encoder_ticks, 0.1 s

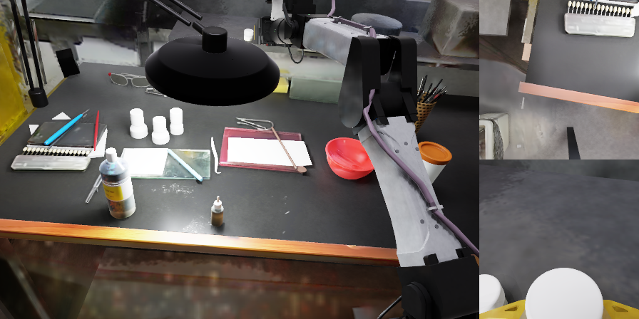R joints 6 150 142 -12 0 -1, 720 -235 196, 94 10 -34, 11 -99 0, 33. L joints 13 78 97 -84 6 13, 276 358 303, 45 0 -89, -1 -100 -1, 94. Camera -145 3 484, 75 -17 -63, -16 -98 8
2116,3752,3659,1913,2048,2041,33,2198,2930,3157,1095,2116,2191,94

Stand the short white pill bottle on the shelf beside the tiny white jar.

2111,3749,3661,1898,2049,2045,54,2198,2930,3157,1095,2116,2191,94
